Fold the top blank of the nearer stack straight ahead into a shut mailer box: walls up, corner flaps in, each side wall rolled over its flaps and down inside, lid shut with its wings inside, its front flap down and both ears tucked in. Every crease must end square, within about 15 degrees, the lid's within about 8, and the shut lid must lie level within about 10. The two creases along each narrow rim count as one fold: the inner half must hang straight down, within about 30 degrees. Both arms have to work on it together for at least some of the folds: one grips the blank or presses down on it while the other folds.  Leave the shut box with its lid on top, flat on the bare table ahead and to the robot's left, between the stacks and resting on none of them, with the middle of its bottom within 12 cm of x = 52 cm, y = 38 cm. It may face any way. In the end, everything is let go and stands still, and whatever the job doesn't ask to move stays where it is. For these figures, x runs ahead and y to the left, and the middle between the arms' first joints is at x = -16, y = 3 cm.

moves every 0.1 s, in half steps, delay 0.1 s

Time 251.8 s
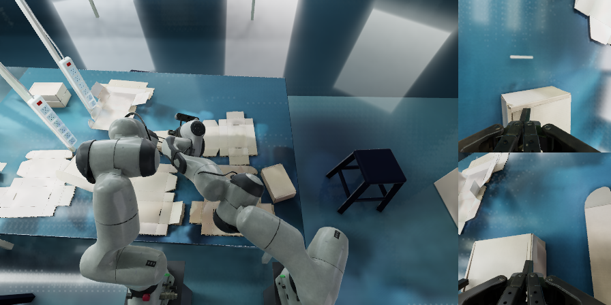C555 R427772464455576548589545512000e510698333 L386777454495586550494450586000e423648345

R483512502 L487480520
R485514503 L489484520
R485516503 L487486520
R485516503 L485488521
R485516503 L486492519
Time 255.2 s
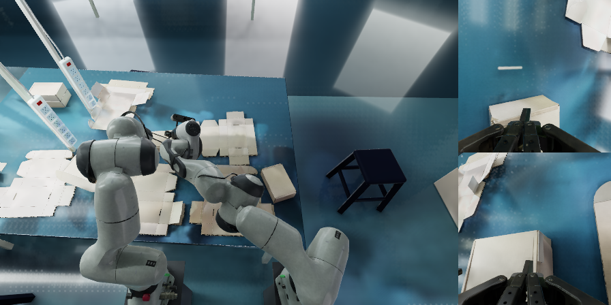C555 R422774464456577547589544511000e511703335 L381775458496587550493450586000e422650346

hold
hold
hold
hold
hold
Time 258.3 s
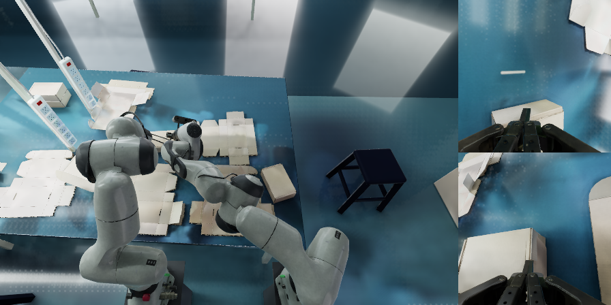C555 R424777464457577547590543512000e511704335 L379778458496586550493450586000e421651347

R496494499 L502504502
R498496500 L504504501
L504502501
L504502501
L504502501
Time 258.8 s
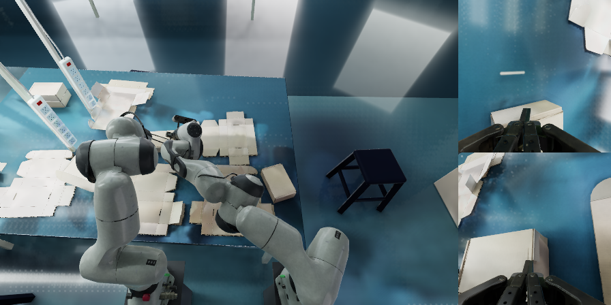C555 R424776464456577547589544511000e511703335 L379778458496586550493450586000e421651347

L504502501
L504504501
L504502501
R498496500 L504502501
R496492499 L504502501
R492492498 L504502501
R488494497 L504502501
R486498497 L504502501
R482500496 L504502501
R484502497 L504502501
R486506497 L504502501
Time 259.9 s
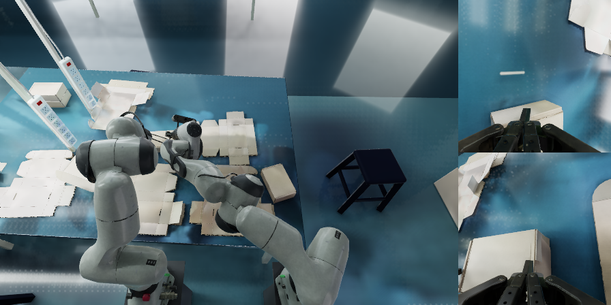C555 R423775464456576547589544512000e511703335 L379778458496586550493450586000e421651347

R490512498 L504502501
R492518498 L504502501
R492520500 L504502501
R492520500 L504502501
R492518500 L504502501
R491514502 L504502501
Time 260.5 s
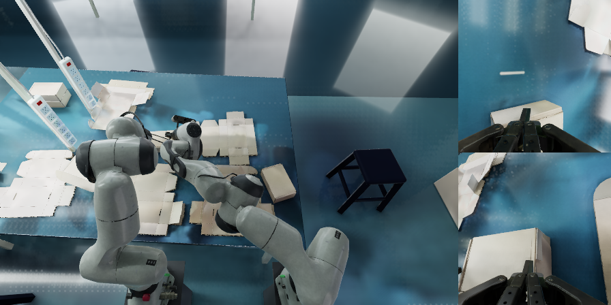C555 R423776463456577547589544512000e511703335 L379778458496586550493450586000e421651347

R491512502 L504502501
R491510502 L504502501
R491510502 L504502501
R493508503 L504502501
R499508504 L504502501
R503508503 L502504498
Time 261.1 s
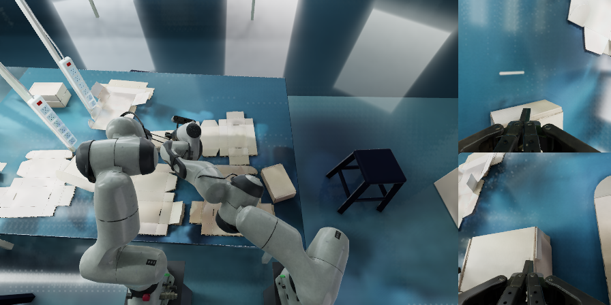C555 R422776463456577547589545511000e511704335 L379778458496586550493449586000e421651347

R508508502 L502504498
R510506500 L503504497
R510506500 L503504497
R510506500 L503504497
R510506500 L503504497
R510506500 L502502498
R510506500 L502502498
R508506500 L502502498
R507506497 L502502498
R507504497 L502502498
R507504497 L502502498
R507504497 L502502498
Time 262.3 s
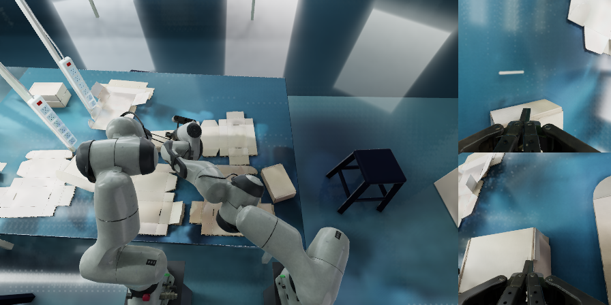C555 R423777464456577547589545511000e511705336 L379778458496586550493450586000e421651347

R505494497 L502502498
R505482497 L502502498
R503472497 L502502498
R501460496 L502502498
R511446498 L502498498
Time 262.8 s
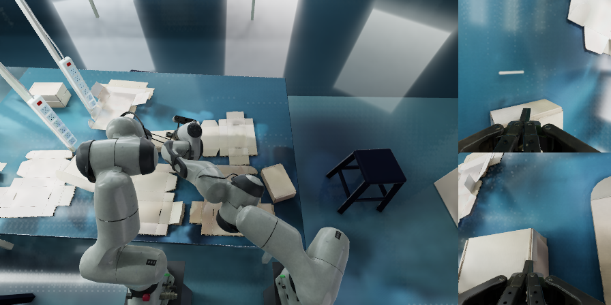C555 R424777464456577547589544511000e511704336 L379778458496586550493450586000e421651347

R520436500 L502492498
R539434500 L502482498
R553436499 L503474497
R559444491490492510500 L511466496
R557450482483486521500 L521460496
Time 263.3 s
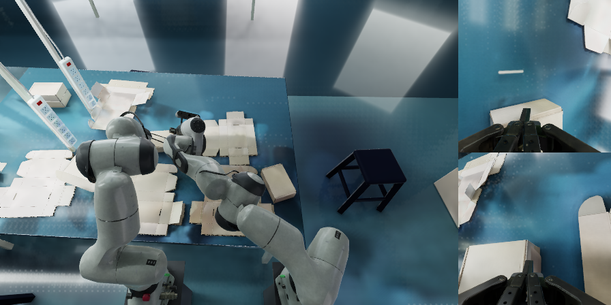C555 R431771468458577548590541512000e512697335 L379777458497586550493450586000e421651347

R557452476477482530500 L544460495
R557448476474480535500 L563462493
R552446477476480536500 L582464491
R544446477478482536500 L589466487
R528450477483486531500e556430525 L576466482
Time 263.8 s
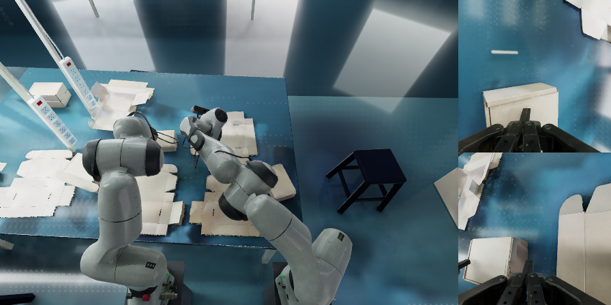C555 R445768468444576533583554515000e518684339 L389776461498586551494449586000e426651347

R517454479485486530500e552446524 L575468477
R511456480487486530500 L575468476
R510458482488486528500 L575468476
R507458487488486528500 L579468476
R500456490487488530500 L577470476
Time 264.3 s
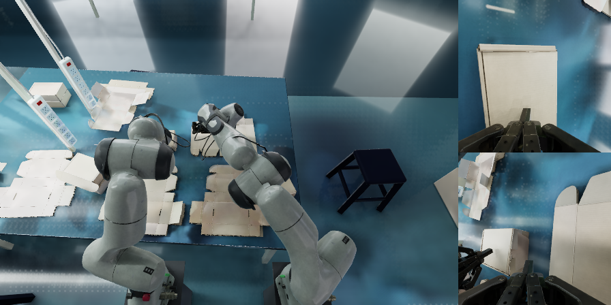C555 R453766466432571519574566515000e527678345 L406776463498586550494450586000e435651346

R493456494488488528500 L569472476
R486456499493494523500 L556472478
R478456505498496518500 L542474478
R474460509503500515500 L529476480499496506500
R470462506503500513500 L516478481499496506500
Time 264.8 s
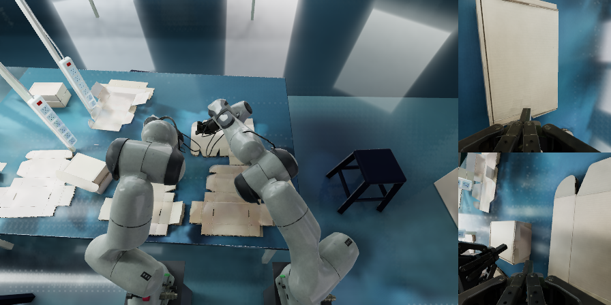C555 R456765464426566510567573513000e532678349 L421775463499587550494450586000e442651344

R472464508504500511500 L510484482499496506500e506482481
R476464509504500511500 L506490483e501486486
R482468508504500509500 L504492482
R490478506503500507500 L501492484
R497488503 L497494485
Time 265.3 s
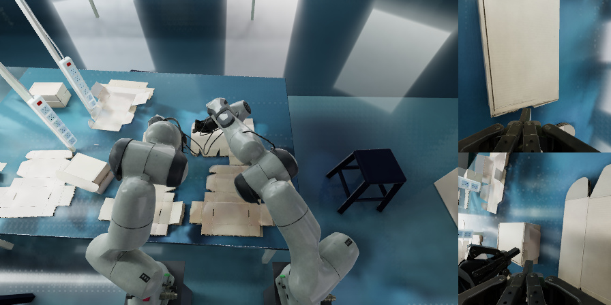C555 R453761464423563511564576514000e532678349 L425775462498587549494451587000e445651343

R502496502 L495496485
L493498486
L493498486
L490494488
L490490490
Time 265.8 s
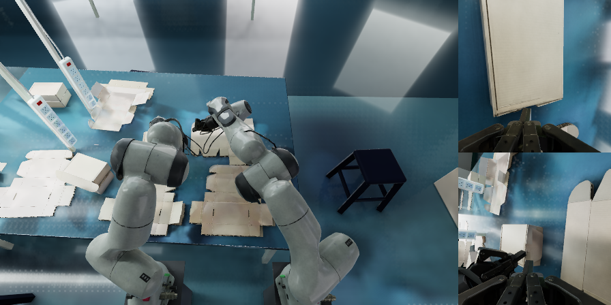C555 R453760465422562511563576515000e533678349 L426777462498587549495451587000e445651343

L490486490
L490484492
L492484492
L492484492
L494486489
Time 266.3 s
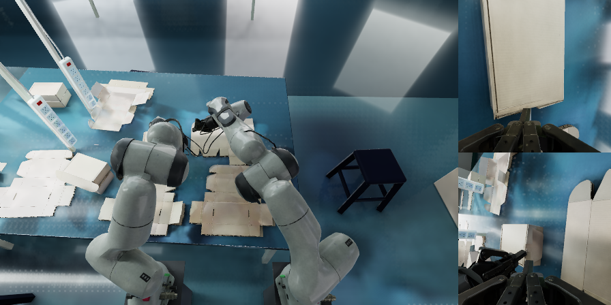C555 R452760465422562511563577515000e533678349 L425777462497587549494451587000e445652344

L497488487
L501488488
L502488490
L504488493
L503490495
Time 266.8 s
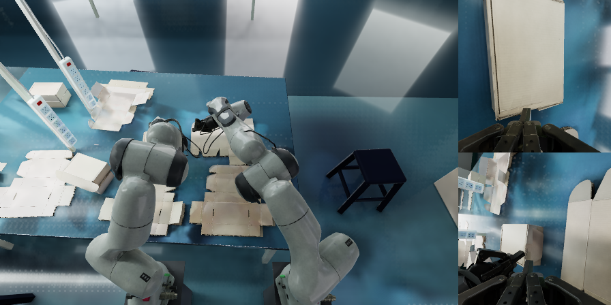C555 R452760465422562511563577515000e533678349 L424776461495587550494450586000e445651343

L503496497
hold
L500504500
L500504502
L499504504
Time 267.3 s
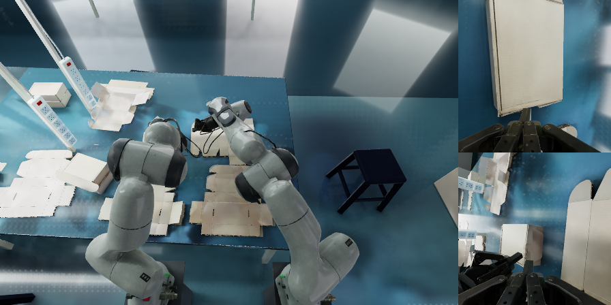C555 R452760465422562511563577515000e533678349 L424775460496587550494450586000e444649342

L499504504
L499504504
L501504504
L501504504
L501502504
L499502504
L499502506
L499502506
L499508506
L498514508
L498518508
L496520509
L495518511
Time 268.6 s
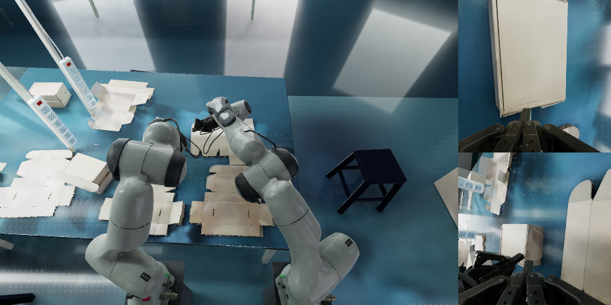C555 R452760465422562511563576515000e533678349 L425776459496587549493451587000e443650342

L495514513
L497510514
L497506512
L497504512
L498504510
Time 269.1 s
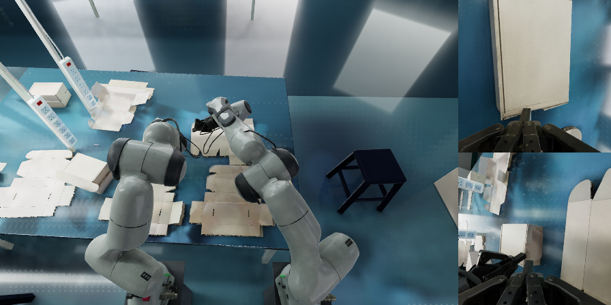C555 R453761465422562511563576515000e533678349 L425778459497587548493452587000e443651343

L500504510
L500504510
L502504509
L505504505
L507504504
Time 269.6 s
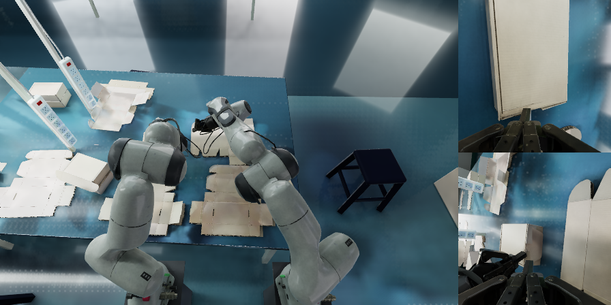C555 R453761465422562511563576515000e533678349 L425778460497587549494451587000e443651344

L509504504
L509504504
L507504504
L505504503
L506504501
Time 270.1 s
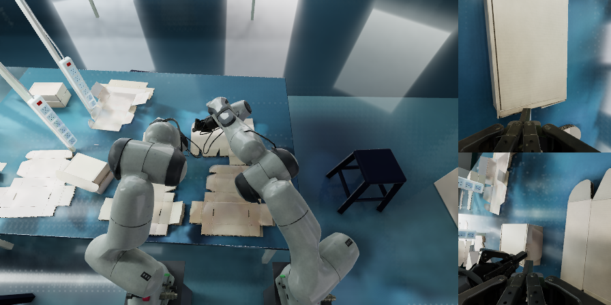C555 R453761465422562511563576515000e533678349 L426778461497587549494451587000e444651344

L506504501
L504504501
L502504500
L498504500
L496504499
L496504499
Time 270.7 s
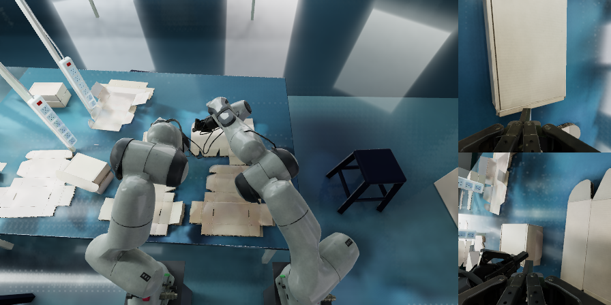C555 R453761465422562511563576515000e533678349 L427778461496587550494450586000e445652344

L496504499
L498504500
L498504500
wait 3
L502504500
L502504500
L504504501
L506504499
L506504499
L506504499
L504504499
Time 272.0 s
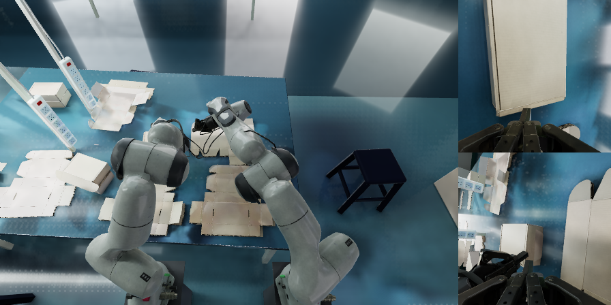C555 R453760465422562511563576515000e533678349 L427778461496587550494450586000e445652344

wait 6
L500498500
L500492498
L500480498
L502470498
L496452489
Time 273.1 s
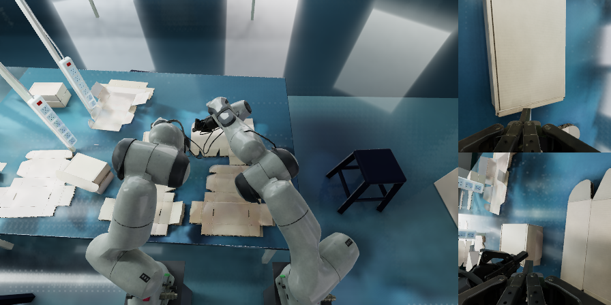C555 R453761465422562511563576515000e533678349 L426777461495586550494450586000e446652343

L492438480
L483424464
L477414448497504495500
L469414428495504493500
L467418415493504492500
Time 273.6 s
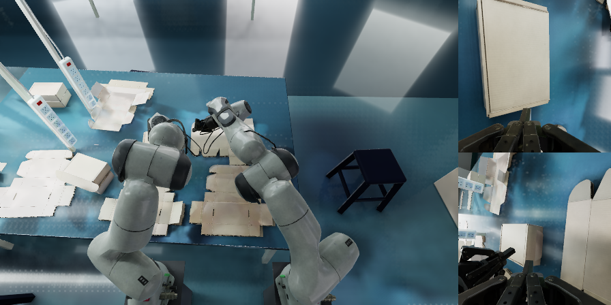C555 R453760465422562511563576515000e533678349 L422768463492585552494447585000e447649340

L463426406493506492500
L464432402493506492500
L464440402493506492500
L470448405493508494500
L476456413493510494500
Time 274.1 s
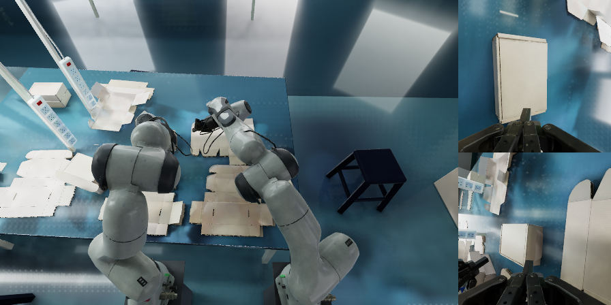C555 R453760465422562511563576515000e533678349 L412757454492585552492447584000e441639331

L485464421493510494500
L493472429493510492500
L497478438493508492500
L502480443495508493500
L503480447495510495500
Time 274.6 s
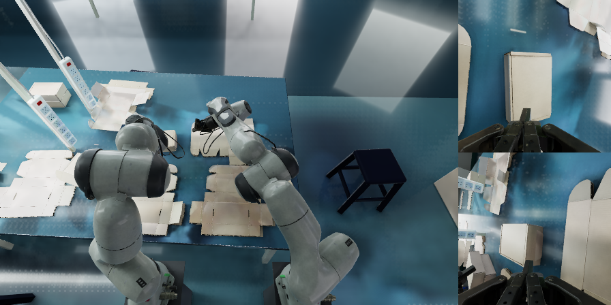C555 R453760465422562511563576515000e533678349 L406753447492585551492448585000e437634324

L505482450495510495500
L504480452497510495500
L506482452497508493500
L510482455497508493500
L513484458497510493500
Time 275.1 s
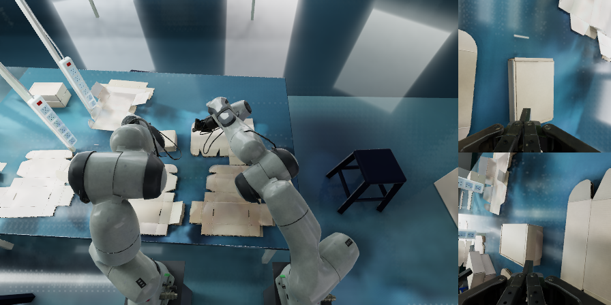C555 R453760465422562511563576515000e533678349 L403752444492586551492448585000e435632322

L514484462497510493500
L516486465497510495500
L516486467497510495500
L516486467497510495500
L517484471497508493500
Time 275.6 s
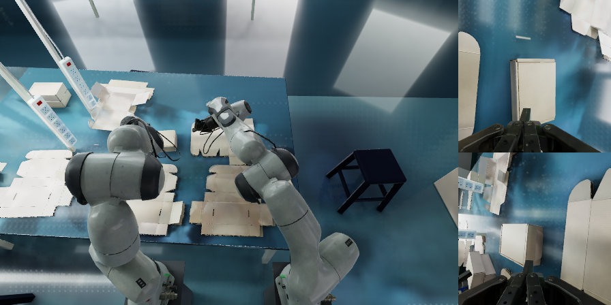C555 R453760465422562511563576514000e533678349 L403752442492586550493449586000e434631321

L514480481499504494500
L512478492503502495500
L508480502503500495500
L505488505
L503496507
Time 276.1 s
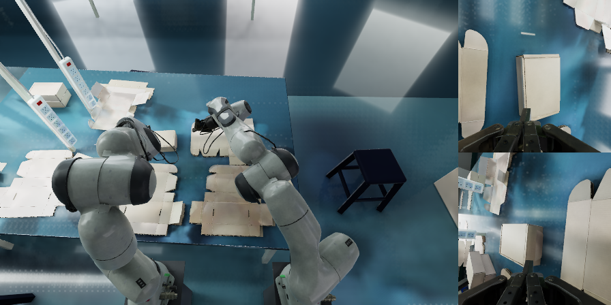C555 R453760465422562511563576514000e533678349 L405750438497587550494450587000e430629316

L498502508
L496504507
L496504507
L496504507
L496504507
L496504507
L494504507
L494504507
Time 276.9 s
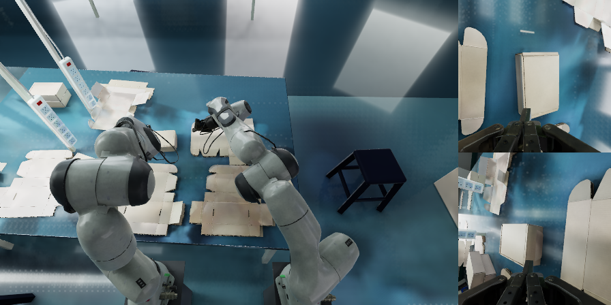C555 R453760465422562511563576514000e533678349 L406749438497587550494450586000e430629316

L494504507
L494504507
L494502507
L497502505
hold
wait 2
